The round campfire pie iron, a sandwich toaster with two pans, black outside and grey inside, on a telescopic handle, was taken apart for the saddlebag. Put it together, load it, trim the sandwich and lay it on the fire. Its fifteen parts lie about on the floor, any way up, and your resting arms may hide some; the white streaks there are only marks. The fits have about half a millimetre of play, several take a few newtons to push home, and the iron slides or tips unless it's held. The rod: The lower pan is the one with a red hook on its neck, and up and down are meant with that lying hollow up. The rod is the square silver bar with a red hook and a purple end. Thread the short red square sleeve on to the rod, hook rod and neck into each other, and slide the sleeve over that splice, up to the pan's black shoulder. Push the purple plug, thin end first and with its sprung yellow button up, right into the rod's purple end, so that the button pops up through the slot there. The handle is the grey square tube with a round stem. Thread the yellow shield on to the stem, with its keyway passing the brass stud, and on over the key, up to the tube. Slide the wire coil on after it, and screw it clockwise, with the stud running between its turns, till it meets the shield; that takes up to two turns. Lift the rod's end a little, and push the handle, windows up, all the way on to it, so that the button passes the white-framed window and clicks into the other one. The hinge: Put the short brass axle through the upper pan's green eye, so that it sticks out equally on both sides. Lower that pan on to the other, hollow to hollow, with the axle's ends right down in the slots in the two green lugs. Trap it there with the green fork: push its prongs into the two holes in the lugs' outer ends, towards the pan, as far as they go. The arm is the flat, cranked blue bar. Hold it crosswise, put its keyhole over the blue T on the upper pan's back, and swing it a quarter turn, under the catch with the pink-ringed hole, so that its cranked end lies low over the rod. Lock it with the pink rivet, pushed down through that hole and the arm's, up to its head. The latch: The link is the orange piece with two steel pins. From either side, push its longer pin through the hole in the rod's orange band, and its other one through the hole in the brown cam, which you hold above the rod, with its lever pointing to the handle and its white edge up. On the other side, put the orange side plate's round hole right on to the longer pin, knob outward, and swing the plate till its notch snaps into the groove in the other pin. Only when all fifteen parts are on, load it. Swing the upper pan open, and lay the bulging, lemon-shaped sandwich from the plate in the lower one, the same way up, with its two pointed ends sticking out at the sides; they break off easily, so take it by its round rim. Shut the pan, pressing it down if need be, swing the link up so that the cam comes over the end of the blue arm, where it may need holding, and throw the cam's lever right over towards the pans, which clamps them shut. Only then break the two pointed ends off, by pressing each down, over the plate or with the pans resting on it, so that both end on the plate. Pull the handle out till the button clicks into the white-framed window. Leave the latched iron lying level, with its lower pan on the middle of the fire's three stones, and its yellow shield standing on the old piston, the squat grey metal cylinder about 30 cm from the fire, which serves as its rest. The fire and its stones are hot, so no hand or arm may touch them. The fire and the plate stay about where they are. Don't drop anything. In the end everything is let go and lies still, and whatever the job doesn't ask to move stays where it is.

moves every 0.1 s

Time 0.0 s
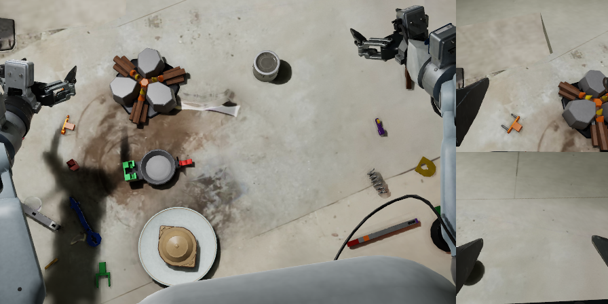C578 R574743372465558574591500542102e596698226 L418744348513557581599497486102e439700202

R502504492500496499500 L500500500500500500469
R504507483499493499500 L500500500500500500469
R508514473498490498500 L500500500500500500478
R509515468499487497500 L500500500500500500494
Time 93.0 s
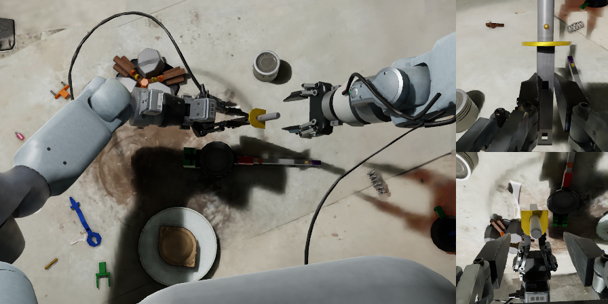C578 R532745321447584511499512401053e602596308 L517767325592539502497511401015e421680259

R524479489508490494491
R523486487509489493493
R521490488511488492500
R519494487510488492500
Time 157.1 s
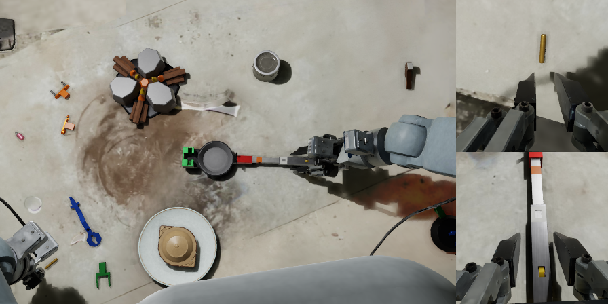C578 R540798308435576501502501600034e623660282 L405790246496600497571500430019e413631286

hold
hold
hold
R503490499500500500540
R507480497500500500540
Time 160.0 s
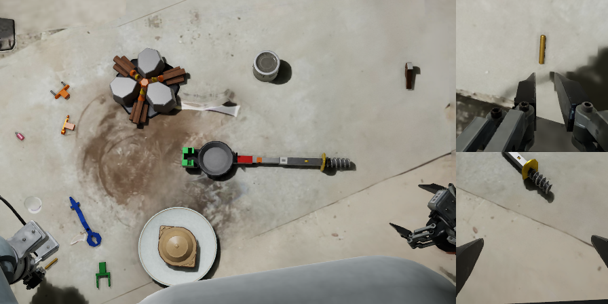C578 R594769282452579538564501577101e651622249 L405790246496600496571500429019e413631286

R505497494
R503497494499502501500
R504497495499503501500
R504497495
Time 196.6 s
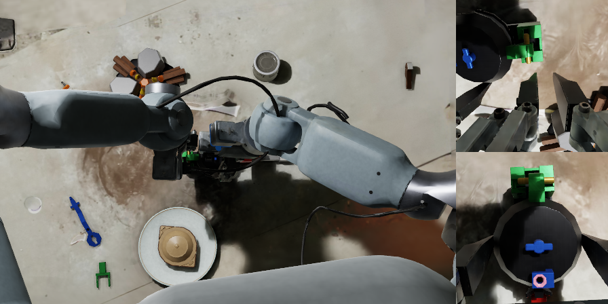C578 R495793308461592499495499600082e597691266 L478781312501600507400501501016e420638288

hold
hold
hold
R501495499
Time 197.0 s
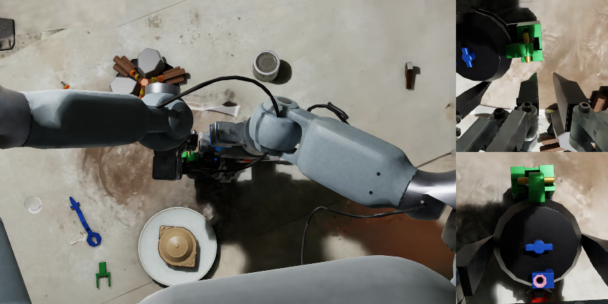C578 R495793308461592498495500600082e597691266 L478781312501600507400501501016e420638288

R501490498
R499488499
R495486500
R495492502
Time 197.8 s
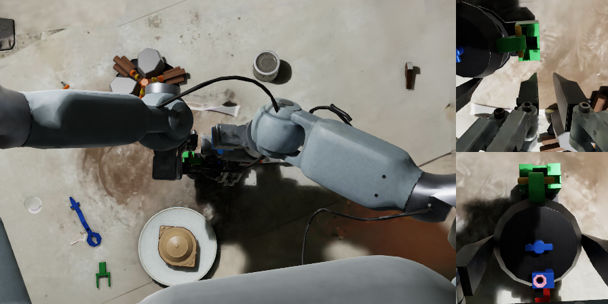C578 R497791306462593498496501600082e599690265 L478781312501600507400501501016e420638288

R495496504
R495496504
R496496504
R498497503
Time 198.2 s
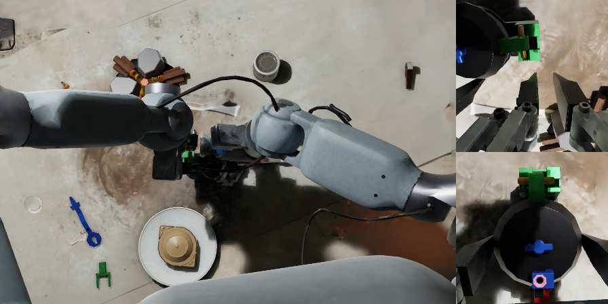C578 R496791306461592498495500600082e599690265 L478781312501600507400501501016e420638288

R498497503
R498497503
R499498503
R499498503
R499498503
R499498503
R499498503
R499498502
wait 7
L492499498
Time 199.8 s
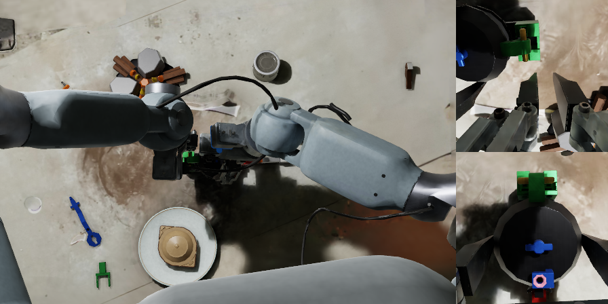C578 R496790307461592498495500600082e599690265 L478781312502600507400501501016e419638288

L485497495
L479496493
L483496493
L486497494
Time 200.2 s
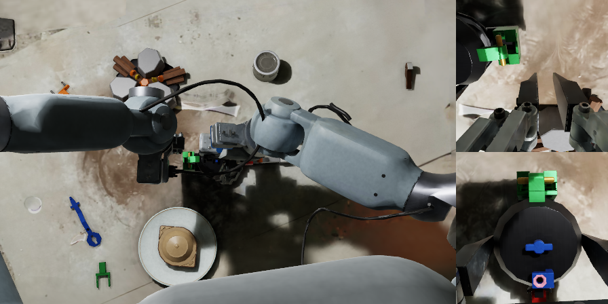C578 R496790307461592498495500600082e599690266 L471780310501600507400501501016e415636286

L492498496
R500500500500500498490 L493498496
R500500500 L493498496
R499500499500499498490 L492499496
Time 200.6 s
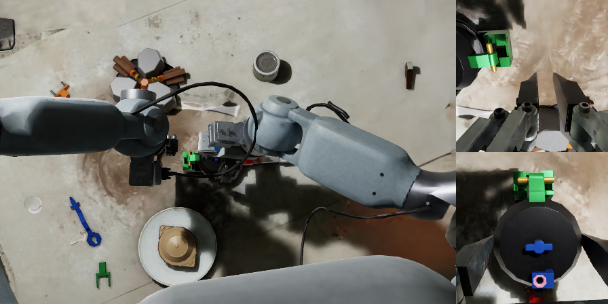C578 R496790307463593499496500600082e598690266 L468779309501600507400501501016e412634285

R501501498499499497490 L493499496
R500501499499500497490e492504499 L493498496
Re494505495 L495499497
R499503497 L498499498
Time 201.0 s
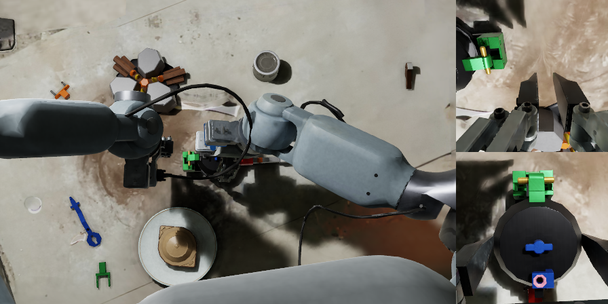C578 R496790308465594498496500600082e596691266 L466779308501600507400501500016e411634284

R501505497
R501504498
R501503498
R500502499
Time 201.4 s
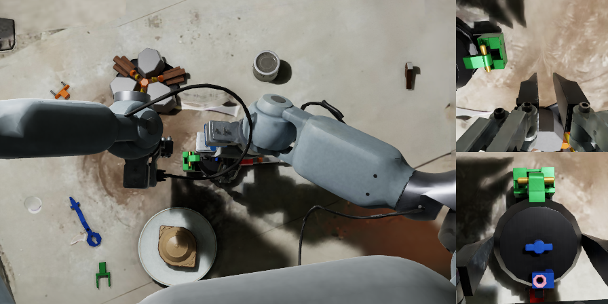C578 R496791307466594498496500600082e596691266 L466779308501600507400501501016e411633284

R500501498
hold
hold
R500502499
R500502499
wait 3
R500501498
R500502498
R500502499500499499490
R500502499
hold
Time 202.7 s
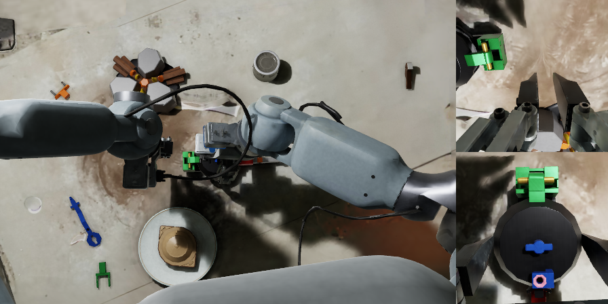C578 R496791307466594498495500600082e595691266 L466779308501600507400501501016e411633284

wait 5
R500500501
R500500501
R500500501
R500501500
hold
R500501500
Re498504492
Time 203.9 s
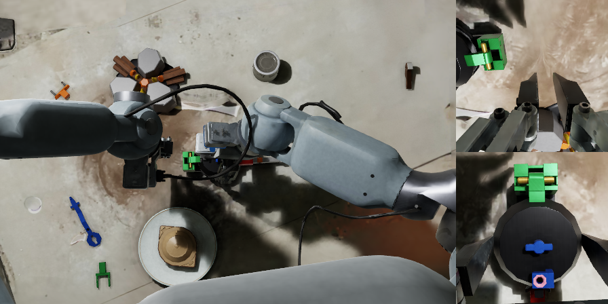C578 R496792307467594498495500600082e595692266 L466779308501600507400501501016e411633284

R499501499e497505491
R498501498
R500502500
R500502500
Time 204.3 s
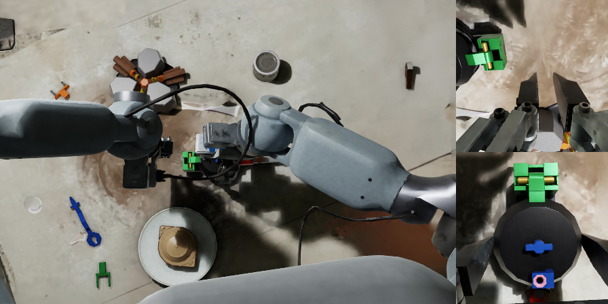C578 R496793307467594498495500600082e594693264 L466779308501600507400501501016e411633284

R500502500
hold
Re499503494
Re499503494
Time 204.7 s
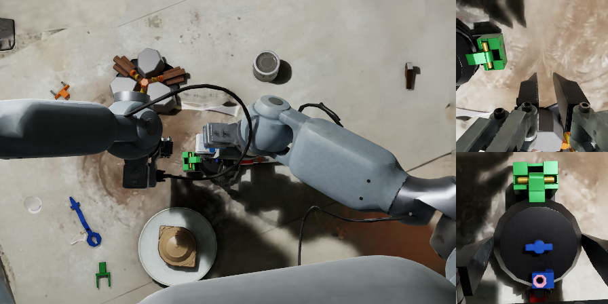C578 R496793307467594498495500600082e593693263 L466779308501600507400501501016e411633284

hold
hold
hold
R500502499
R500504499500500498490
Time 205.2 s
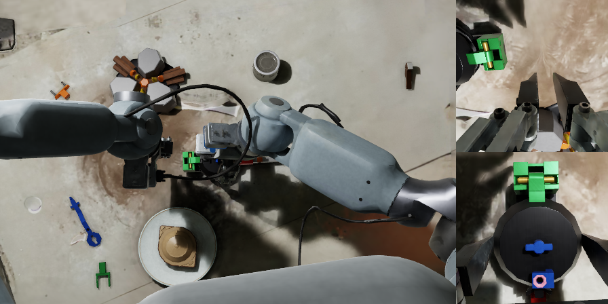C578 R496794307467594498495500600082e593694263 L466779308501600507400501501016e411633284

R500504500500500497490
R500504500500500497490
R500504500500500497490
R500504500500500497490e491504496
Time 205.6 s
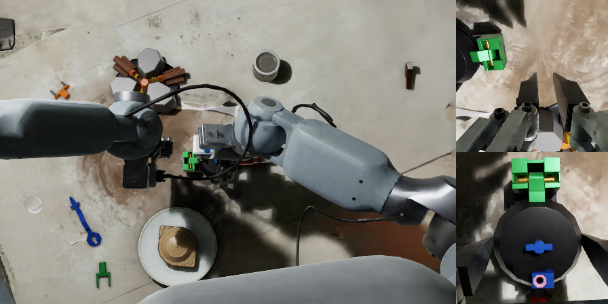C578 R496795307471596498495500600082e591694263 L466779308501600507400501501016e411633284

R500502500e494504495
R501502499
R501502498
R501501498
R501501498
R501502498
R501502498
R501501498
R501501498
R501501498
R501501498
R501502498
R501501499
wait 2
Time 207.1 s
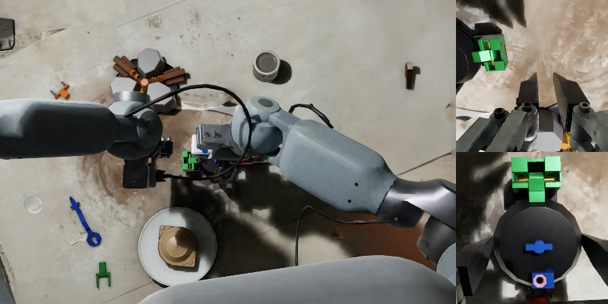C578 R496795307472596498495500600082e589695262 L466779308501600507400501501016e410633283

R501501499500500500514 L494496498499500500512
R501501499500500500512 L488491495499500500512
R501500499500500505510 L483495485497499500508
R500499501500500510500 L486500476495499499500
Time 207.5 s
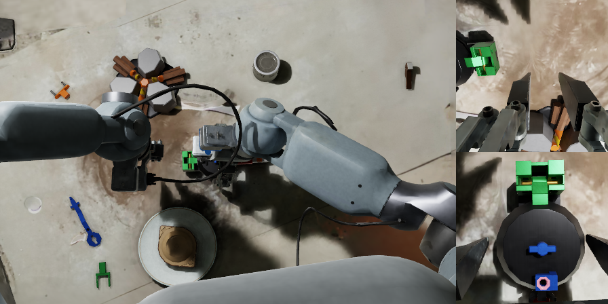C578 R495795306467594498495500600092e591695261 L461777304502600504400502500027e407631281

R503500502500500508500 L490502480495499500500
R501499502500500507500e505503486 L492502485496498500500
R500499502500500508500e504503486 L493502487497498500500
R501500500499501507500 L492502486497499500500
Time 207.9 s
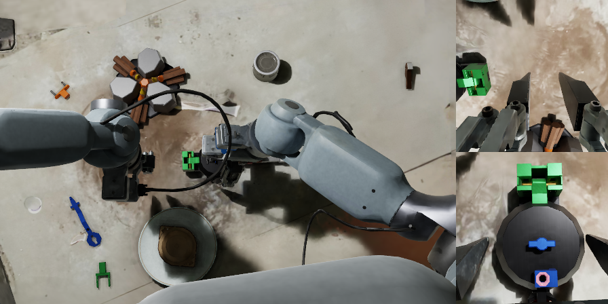C578 R495795306456590497494501600092e594696256 L458778297502600499400502498027e404630279

R502500501500501505500 L495502488497500500500
R501500502501500503500 L496501492e501497501
R501500501500500504500 L497501494499499500500
R500499502500500506500 L497501495499499500500
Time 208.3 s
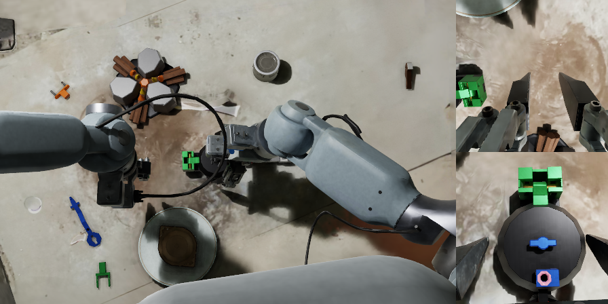C578 R495795306450586496494501600092e595696254 L456778294502600496400502497027e404630279

R503500502500501505500 L498501494
R502500501500501505500 L496501493498499500500
R501500501500500506500 L496501493
R502501502500500503500 L498501496
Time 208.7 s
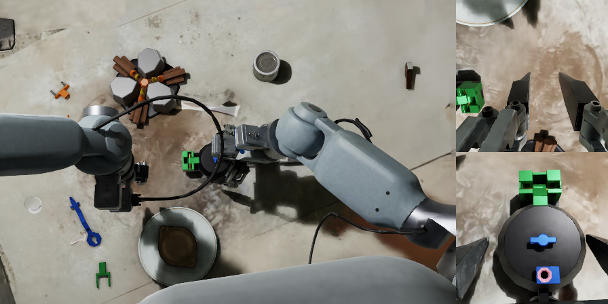C578 R495795306443582496494501600092e597696252 L455778291503600494400502496027e403630278

R503501502 L499500498
R500499502
R500499502
R500499502
R500499502
R500499502
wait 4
L496505490497500500500e503501502
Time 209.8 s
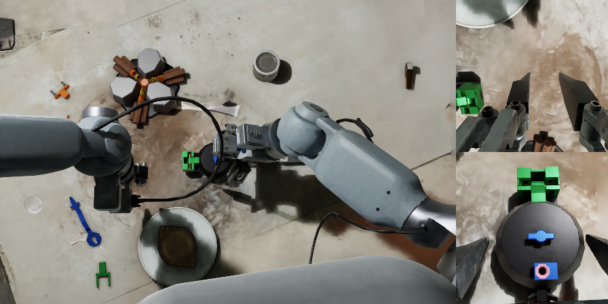C578 R495795307443582496495501600093e597695252 L455779290503600493400503496027e403630278

L487516464491499500500e506502505
L473526435485497500500e511503508
L459527419482496500500e513504510
L450521421482495502500e513505509
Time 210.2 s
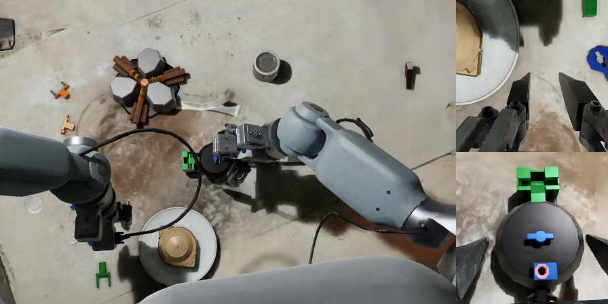C578 R495795307443582496495501600093e597695252 L445787263507596473401504489027e406631281

L453513438486494503500e512505508
L468506463492496503500e509503506
L485502486497499502500e505501503
L498501499
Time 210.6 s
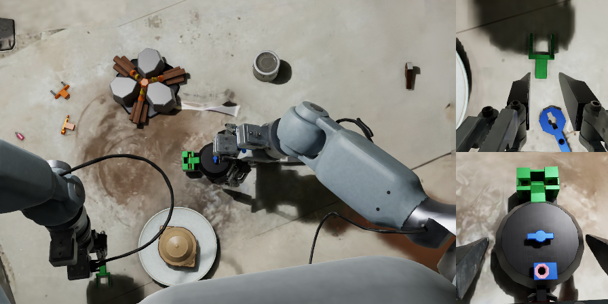C578 R495795307443582496495501600093e597695252 L435790249506593463401500484027e409632283

L500501502
L500501502
hold
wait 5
R500501501 L501508499500502500500
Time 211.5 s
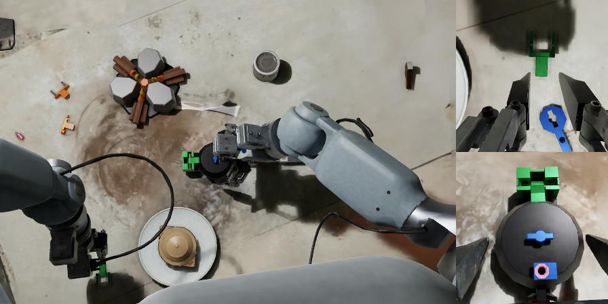C578 R495795307443582496495501600093e597695252 L435791249506593463401500485027e410632283

R500501501501500501500 L501514499500503500500
L501513499
R501502498 L500511499
R500502498 L500510498
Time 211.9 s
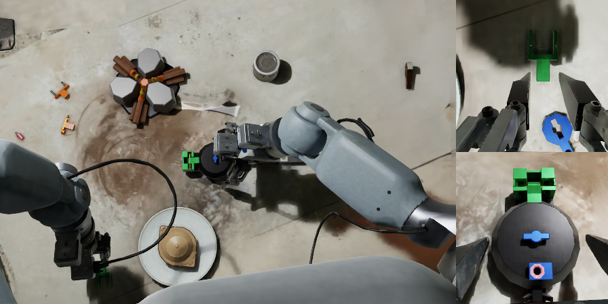C578 R495795308443582497495500600093e597695252 L436795248505593463401500487027e412637284

R500501498 L500508498
L500507499
L501507499
L501507499
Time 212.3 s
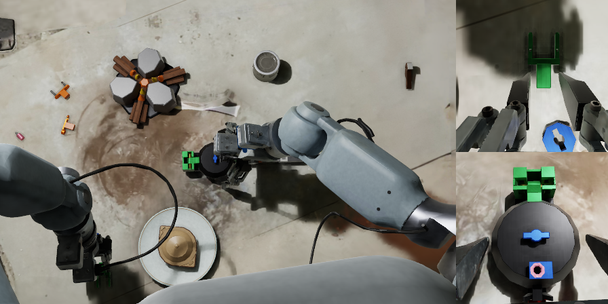C578 R495795308443582497495500600093e597695252 L436798247505593463401500487027e412640283

L501505500
L500504501
L500503502
R500500499500500501460 L500502502501501500473
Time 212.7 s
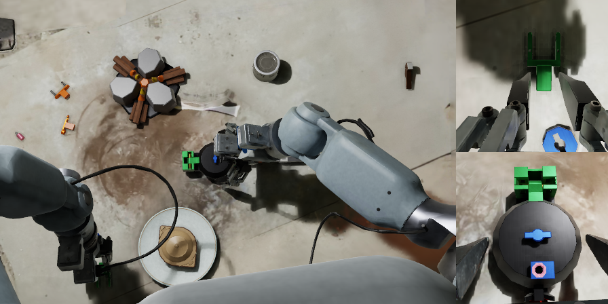C578 R495795307442582497495500600088e597695252 L436800247505593463401500487022e413641283

R500500500500500501460 L501501502500501499473
R501501500500500500460 L501500501500500499484
R501501500500500500460 L499500501500500500488
R501501500500500500460 L500500500501500500488
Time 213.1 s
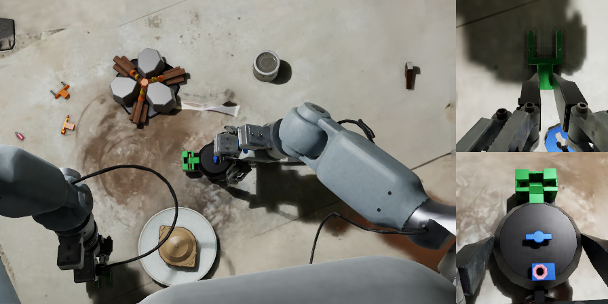C578 R495794307442581497494500600082e597695252 L436800247505593463401501488013e413641283

R501501500500500499460 L500500501501500500488
L499500501
hold
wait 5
L500490500
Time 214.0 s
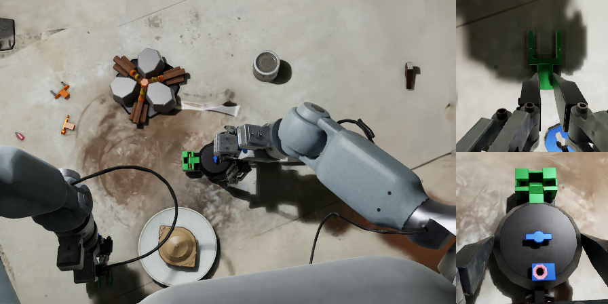C578 R495795307442582497495500600082e597695252 L436799247505593464401501488013e412640283

L500479500
L501471499
L501469498
L505472505499494500490
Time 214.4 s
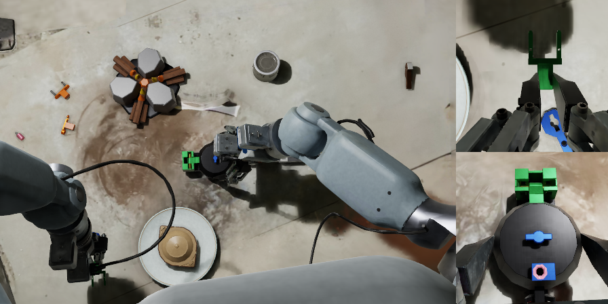C578 R495795307442582497494500600082e597695252 L436789248506593464401500486013e409631283

L508474511499489500490
L512484520499486500490
L515494524499483499490
L513501528500481499490
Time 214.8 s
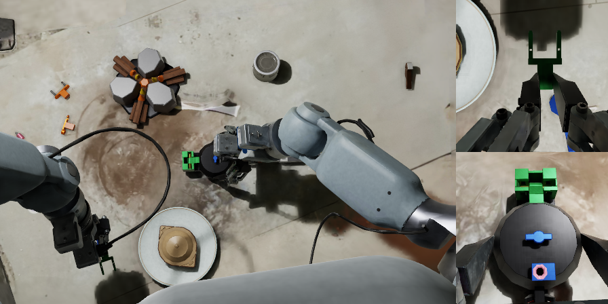C578 R495795307442582497494500600082e597695252 L440783256514593465407501463013e406626281

L511503529501481500490
L512503528500481500490
L513503528500481500490
L511503528500482500490
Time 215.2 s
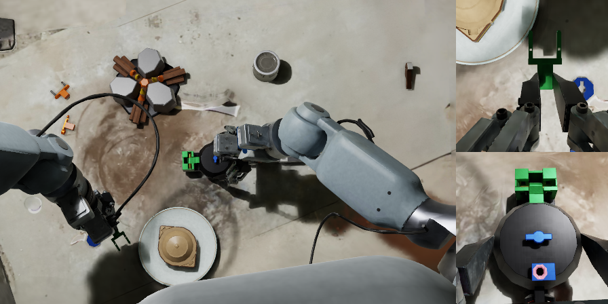C578 R495795307442582497494500600082e597695252 L445784268524593471421500438013e403627279

L512503527500482500490
L512503528500481500490
L513503528500481500490
L512503528500481500490
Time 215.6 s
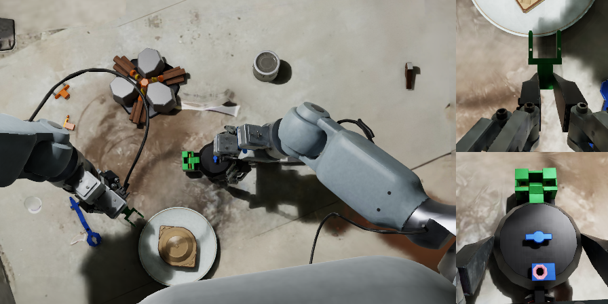C578 R495795307442582497494500600082e597695252 L450785279531593478442500419013e402630277

L512503527500481500490
L512503527500481500490
L513503527500481500490
L513503527500481500490
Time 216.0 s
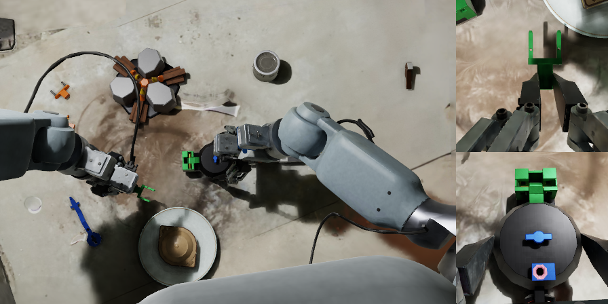C578 R495795307442582497494500600082e597695252 L454786289535593486464500407013e402632276

L513503526500482500490
L513503527500482499490
L513503526500482499490
L507502516501489500490
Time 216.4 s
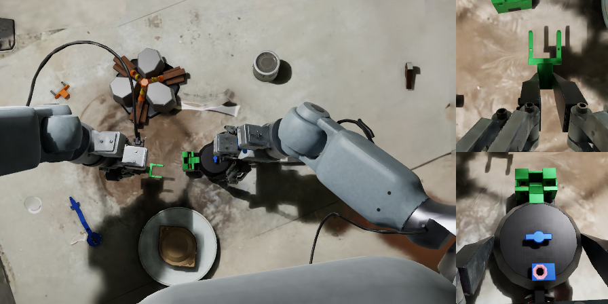C578 R495795307442582497494500600082e597695252 L459787301537593497492500400013e402636275

L508503512501492500490
L510504512500491499490
L511504512500492499490
L507503509500495500490
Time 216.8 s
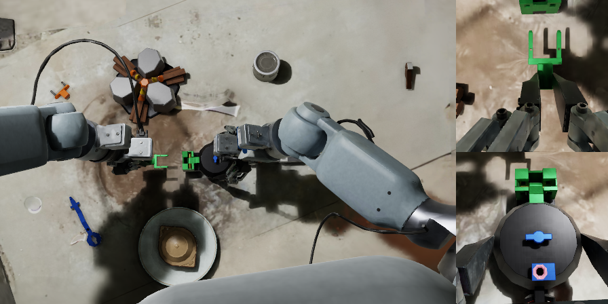C578 R495795307442582497494500600082e597695252 L461789306537593502504500400013e402639275

L507504504
L507506501
L507506500
L507506501
